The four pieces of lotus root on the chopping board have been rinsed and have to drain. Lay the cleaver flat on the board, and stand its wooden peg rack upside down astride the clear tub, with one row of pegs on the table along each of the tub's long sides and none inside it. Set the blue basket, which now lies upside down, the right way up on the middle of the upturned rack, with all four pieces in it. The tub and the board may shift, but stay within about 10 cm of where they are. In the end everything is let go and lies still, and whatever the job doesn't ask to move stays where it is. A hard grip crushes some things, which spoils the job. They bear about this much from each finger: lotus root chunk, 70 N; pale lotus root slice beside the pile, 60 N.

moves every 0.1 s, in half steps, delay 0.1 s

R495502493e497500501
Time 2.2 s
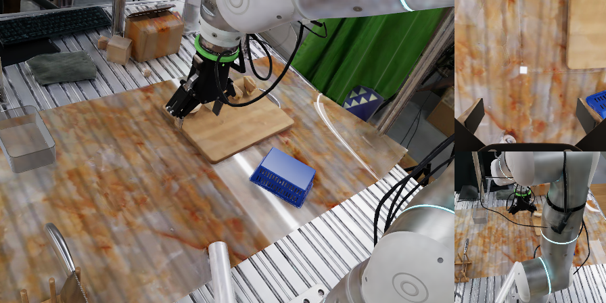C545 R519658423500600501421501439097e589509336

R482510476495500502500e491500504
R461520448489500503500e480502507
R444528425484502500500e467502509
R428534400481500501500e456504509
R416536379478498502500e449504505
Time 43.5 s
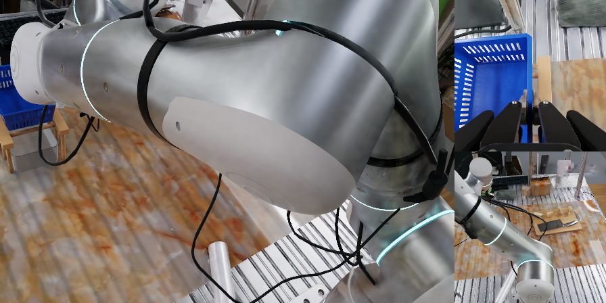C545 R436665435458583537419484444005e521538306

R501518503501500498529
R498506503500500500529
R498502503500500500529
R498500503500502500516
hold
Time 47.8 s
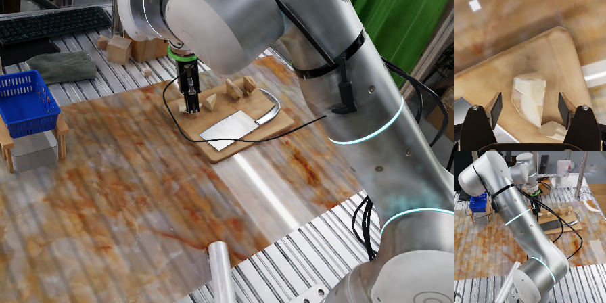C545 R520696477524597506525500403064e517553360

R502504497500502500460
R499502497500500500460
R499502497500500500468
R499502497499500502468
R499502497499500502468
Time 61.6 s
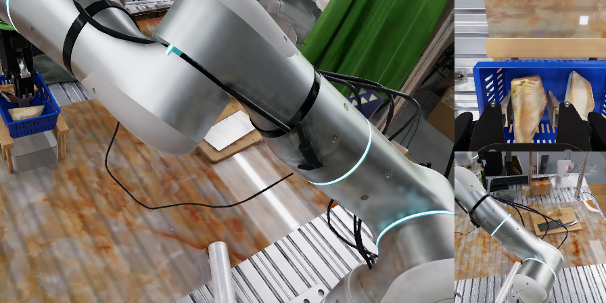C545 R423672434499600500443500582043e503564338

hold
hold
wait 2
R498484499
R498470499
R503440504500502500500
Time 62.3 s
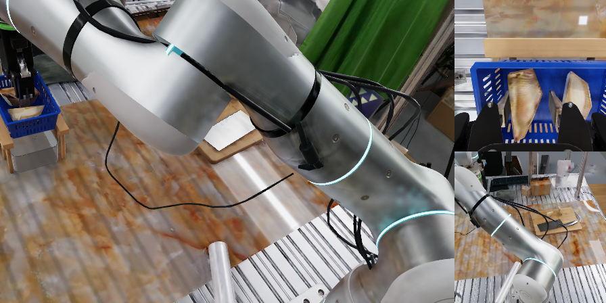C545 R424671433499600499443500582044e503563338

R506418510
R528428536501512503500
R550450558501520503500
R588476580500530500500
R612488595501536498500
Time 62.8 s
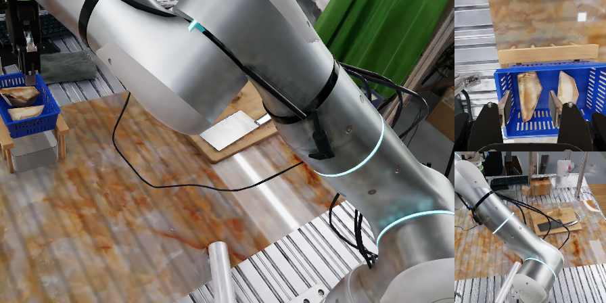C545 R429658439499600499451500587044e507558341

R623490599501538498500
R627490601501538498500
R629494598500538500500
R630498596500540500500
R632504588500540500500
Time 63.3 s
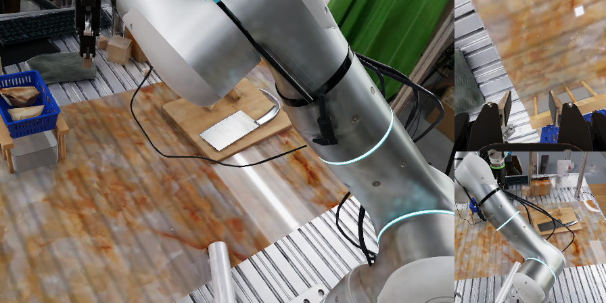C545 R456656461499600500480500598044e511554348

R633506586500538500500
R634512580498538499500
R637514579500540500500
R640520574500540500500e524496548
R643528567498538499500e524500548
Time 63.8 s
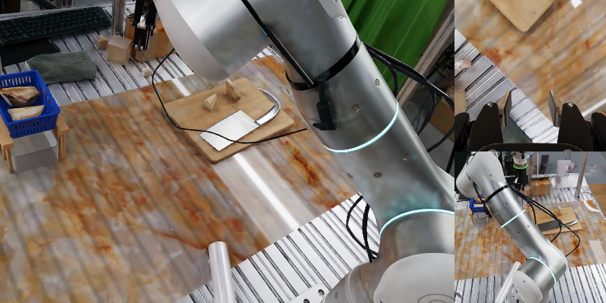C545 R485658480499600501513500599044e515554358

R644534558498536499500
R641534559498538499500
R644540554499538497500
R647542553499536497500
R647546549498536499500
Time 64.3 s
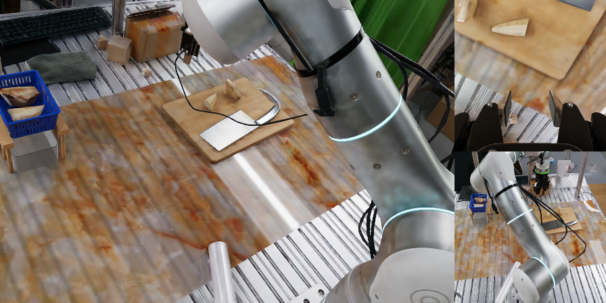C545 R517665494499600501543500591044e520556369

R646546546498536499500
R638544541499532497500
R622540537499530497500
R585530525498520499500
R557520516500512500500
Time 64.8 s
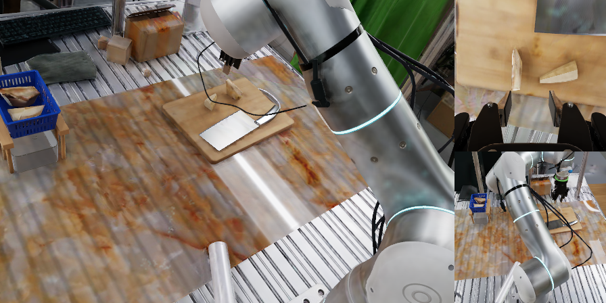C545 R546674504500600500565500576044e525561381

R525508509
R508506502
R503504499
R503504499
hold
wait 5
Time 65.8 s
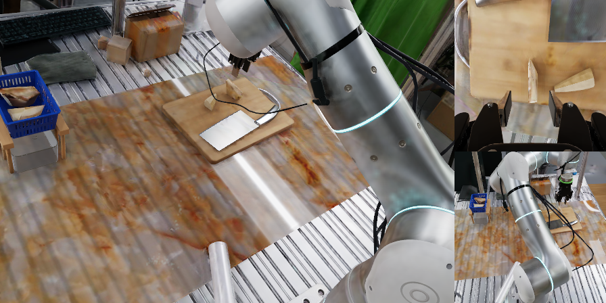C545 R551676505500600500568500573044e527562384

R498510499
R498522499
R499546497
R500564496498502499500
R502574492
R502576492498504499500
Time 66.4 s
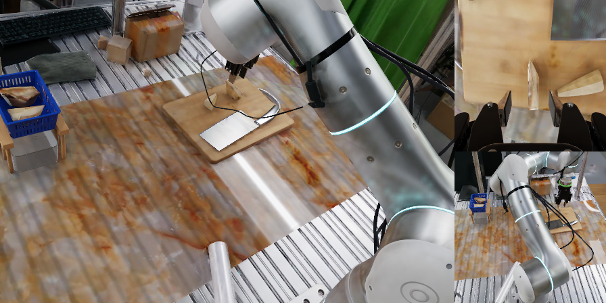C545 R551684506499600501569500573044e525566385

R503558495
R504542493
R504520497498500499460
R501506498500500500460
R499500502500500500460
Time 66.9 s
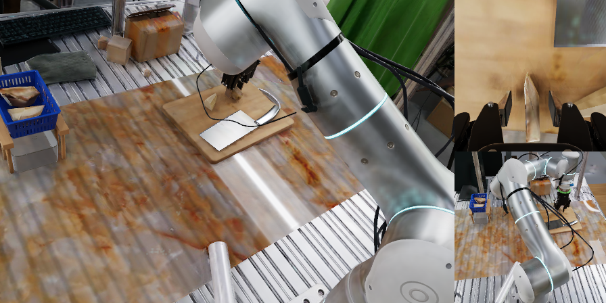C545 R551695505500600500570500571035e524571386

R497498501500500500474
R497498501500500500487
R497498501500500500487
R497498501500500500487
R500484500
R500468500
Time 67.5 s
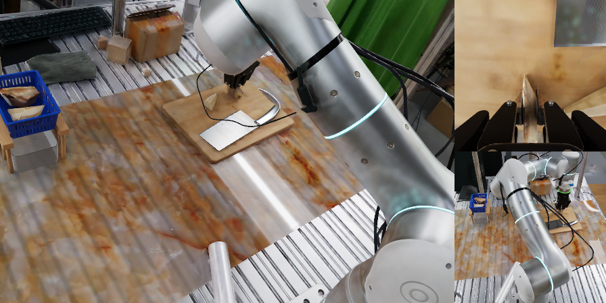C545 R551695505500600500570500571014e524570386

R486434497501496498490
R470408492503492499490
R428412478503480502490
R398428461501472503490
R374444443499466502490
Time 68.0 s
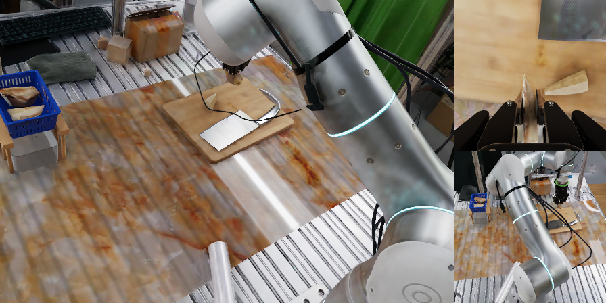C545 R544680502501600500563499577014e523563380

R363450437501464503490
R359450432501464503490
R363450430500462500490
R364452428500462500490
R362454427501462503490
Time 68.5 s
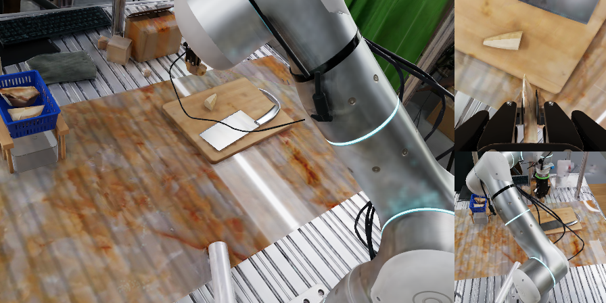C545 R514668487501600500537500593014e517555363

R363456425501460503490
R363460421500460500490
R364464416500462500490
R360468414499460502490e500476447
R364470412499458502490e502476451
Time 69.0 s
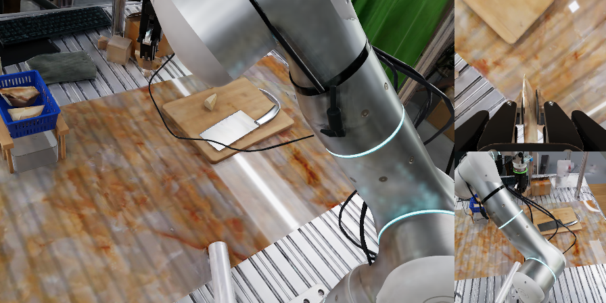C545 R484660469501600500505500600014e514550349

R364474407499458502490
R366478404501460503490
R367480402501460503490
R370482401500460500490
R371484402500458500490
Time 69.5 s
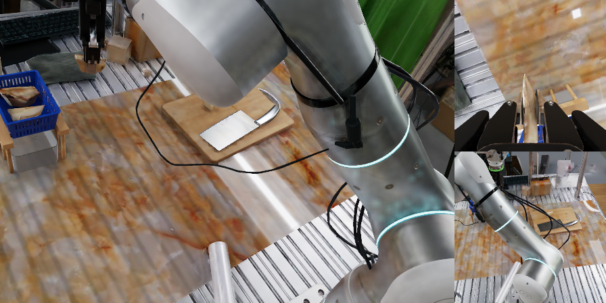C545 R455655448500600500472500596014e513547338

R377488408502460501490
R386492408500464500490
R416518430500472500490
R437540453500480500490
R474564474500492500490
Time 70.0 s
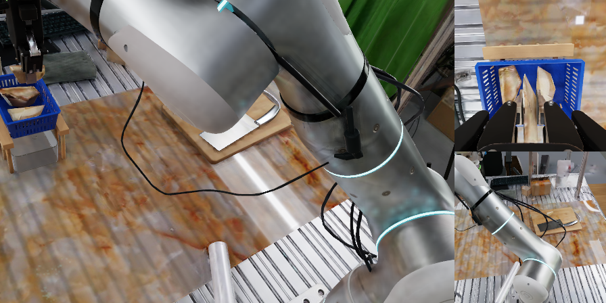C545 R430654429499600500446500584014e510550333

R492572489
R507564495
R510554499
R505530498499500497514
R502514497499500497510
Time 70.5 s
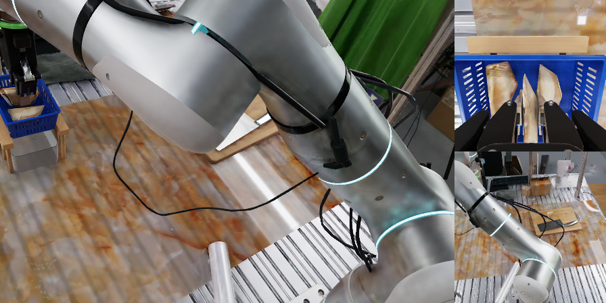C545 R428667427499600500444500583014e507554331

R498504499500500500510
hold
hold
hold
hold
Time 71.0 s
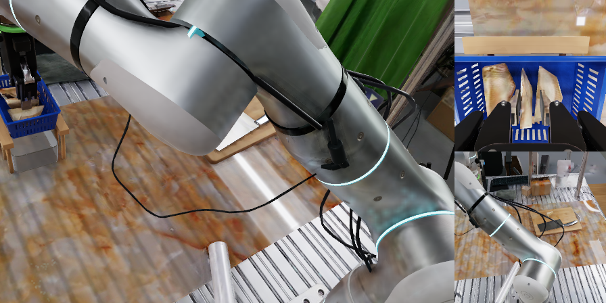C545 R428668427500600500444500583023e507555331

R500484500
R500470500
R514450512500496500500
R526436526502494501500
R557450553502490501500
R584472570502486501500
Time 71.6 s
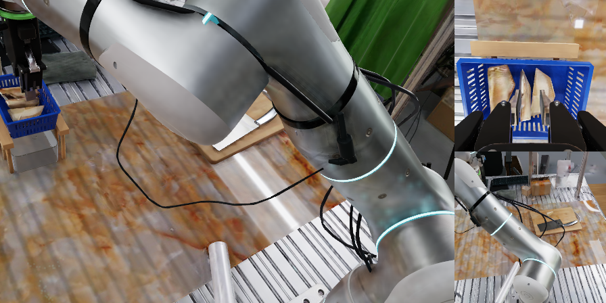C545 R431660429500600500440500580023e509551332

R615492585500488500500
R632500588498488499500
R635502590498486499514
R634504592500486500514
R633510586500486500526
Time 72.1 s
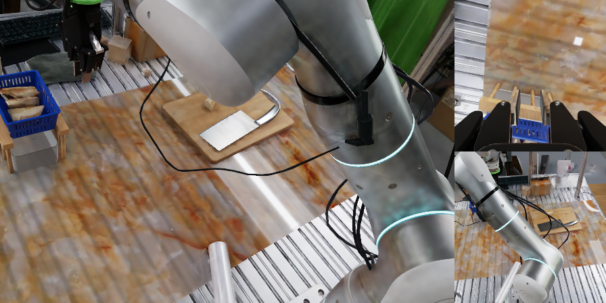C545 R456658448500600500426500567030e515545339

R635514583500486500514
R636522581499486497518
R636526581499486497507
R635534578500486500507
R634540576500486500500
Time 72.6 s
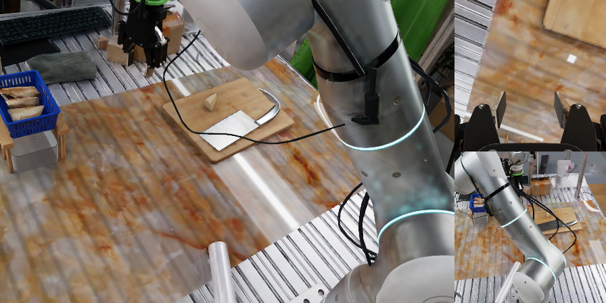C545 R486662468500600501415500552057e521542349

R635546569498486499500
R634548568498486499500
R633554566498486499500
R633556566499486497500
R621554559499488497500
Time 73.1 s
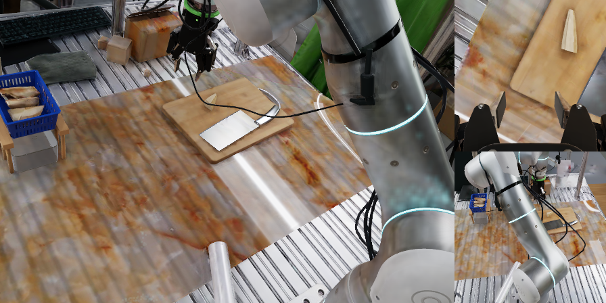C545 R516672485500600501407499536057e526544363

R607552551500490500500
R573536537500494500500
R551524524498498499500
R518512513
R503504506
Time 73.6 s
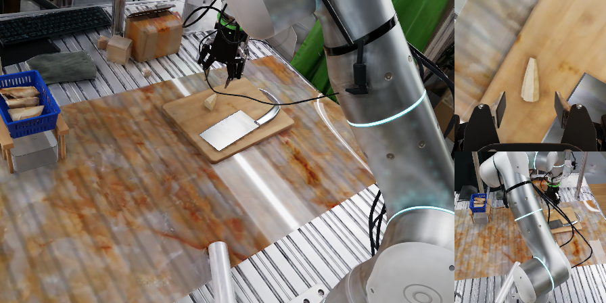C545 R535681494501600501404500529057e529549374

R497502501
hold
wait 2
R500518500
R500532500
R501564498500502500500
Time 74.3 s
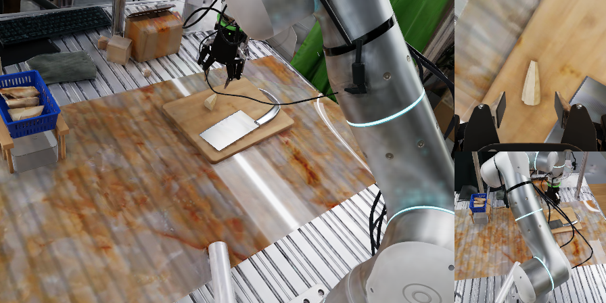C545 R535682495500600501404500529057e529550375

R503586495500504500500
R508580491
R509564489
R506532497499502497460
R504512500499502497460
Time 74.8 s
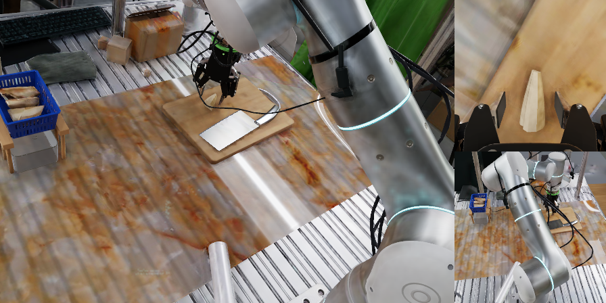C545 R535697495500600501405500531057e526557378

R502502501500500500460
R502500501500500500461
R504502497500500500476
R504502497500500500476
R502502497500500500476
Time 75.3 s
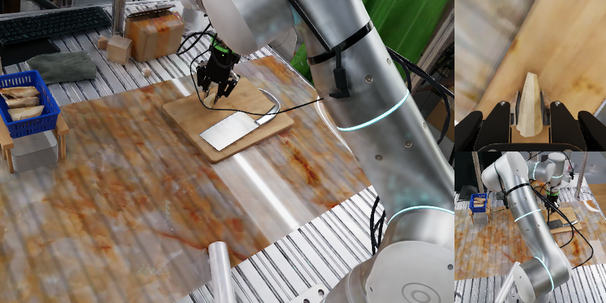C545 R535698495500600501405500531025e526557378

hold
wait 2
R501488498
R501474498
R489438496500494500490
R476408498502488501490
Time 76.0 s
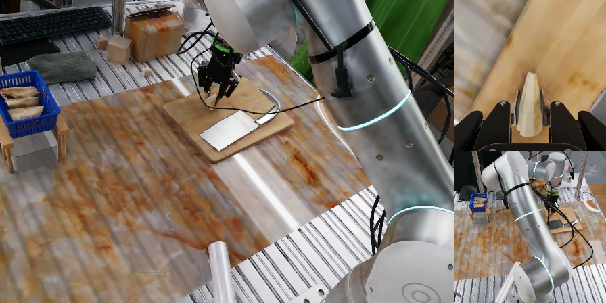C545 R536696494501600500405501531025e526556377

R436400491503470502490
R406410479503452502490
R377420462501442503490
R363424455501436503490
R360426451501434503490
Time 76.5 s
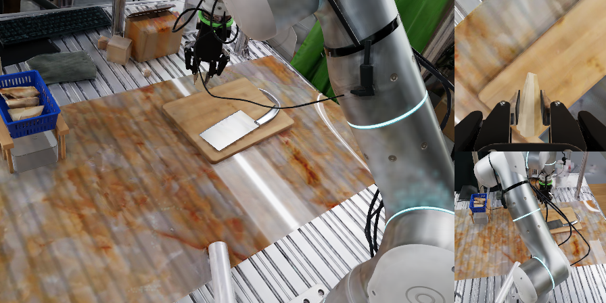C545 R520677488502600500400502496024e528546369

R360428446500434504490
R362434443500432504490
R365436442503430504490
R364442432503428504490
R364446423501428503490
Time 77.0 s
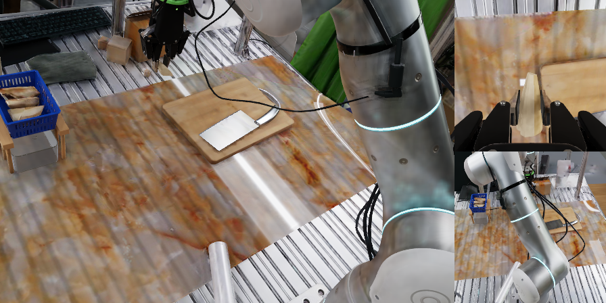C545 R492663475501600501420501440024e529539359

R366456415499426502490
R370460413501426503490
R373470403500426504490
R377476396498424503490
R385484391499424502490
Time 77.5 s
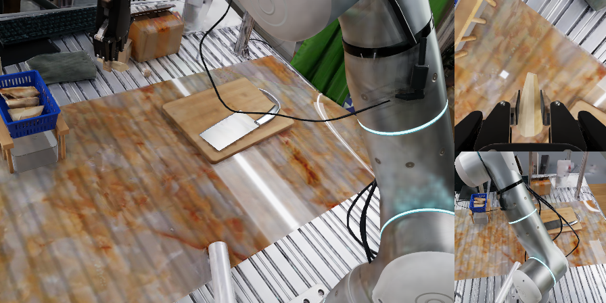C545 R464656455500600500474500403024e530535351

R386490389501424503490
R388496384501426503490
R394502383499428502490
R409510396499436502490
R422516410499446502490
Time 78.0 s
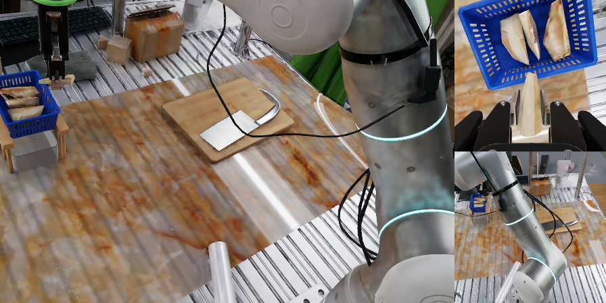C545 R440655430499600499538500408024e528534345

R452540443500468500490
R473560471500486500490
R496558491
R505550496
R501524498500500500514
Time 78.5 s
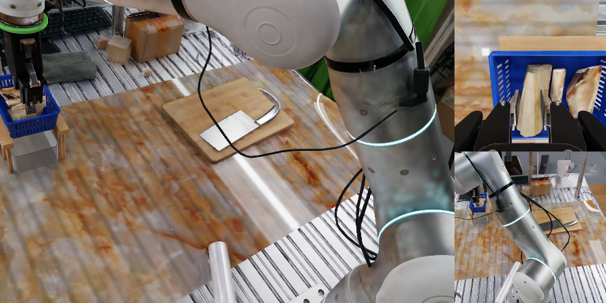C545 R432665420499600499556500417024e524537343

R498508499502500501510
R498498499502500501510
R498496499
R496492503
R496492503
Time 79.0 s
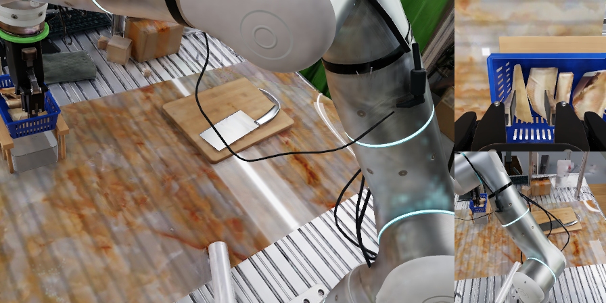C545 R432668420499600499556500417034e524538343

R496494503
R497496501
hold
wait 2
R499488502
R500478500
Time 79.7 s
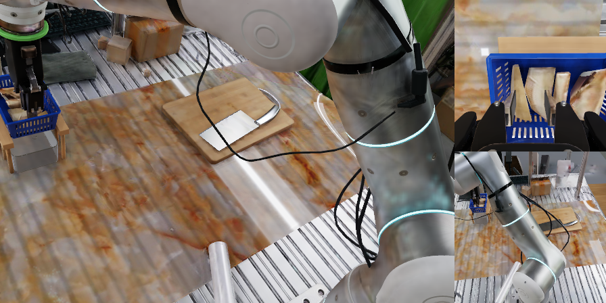C545 R432667420499600499556500417034e524537343

R503450511500500500507
R507428520500500500507
R513424542501500503524
R520430557501500503517
R529442562502502501533
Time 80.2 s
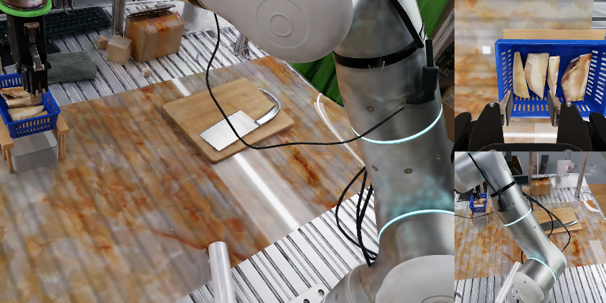C545 R434655423500600499557499418049e527535344

R530448565502502501520
R528448560499502502532
R527448561499502502519
R518458549501502503522
R510472535502502501508
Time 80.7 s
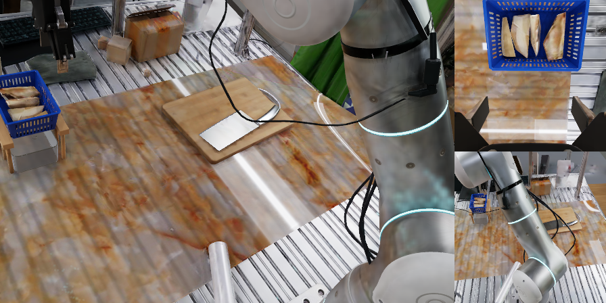C545 R442643437500600499556499417091e530534350

R507490513500500500506
R502498505
R502504501
R502504501
R502504501
R502504501
hold
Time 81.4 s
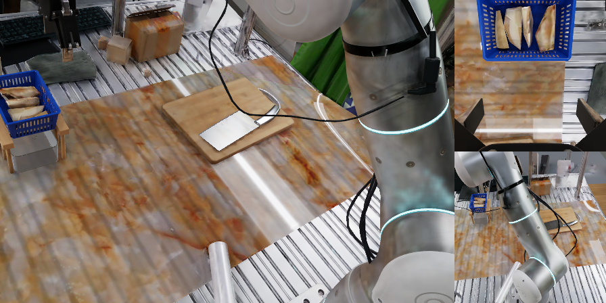C545 R443641440499600500556500417098e530534351

hold
hold
hold
hold
hold
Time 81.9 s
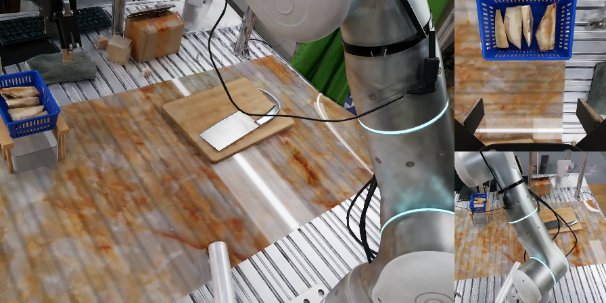C545 R443641440499600499556500417098e530535351

hold
hold
hold
hold
hold
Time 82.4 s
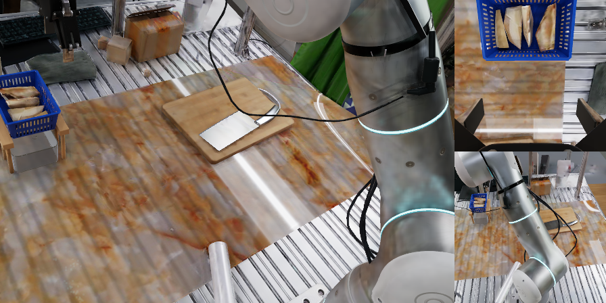C545 R443641440499600499556500417098e530535351

hold
hold
hold
hold
hold
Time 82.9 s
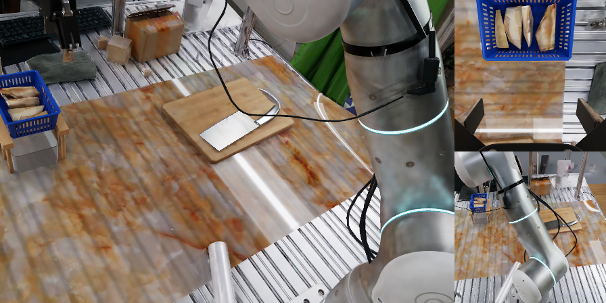C545 R443641440499600499556500417098e530535351

done
